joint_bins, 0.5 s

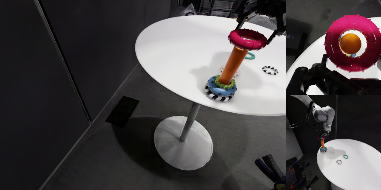R joints 0 10 -2 -122 28 122 57, 534 68 208, -10 41 -91, 97 24 0, 86. Camera 284 527 414, 62 -29 -73, -42 -91 1

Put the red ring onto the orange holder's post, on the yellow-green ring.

128 140 129 124 134 143 120 133
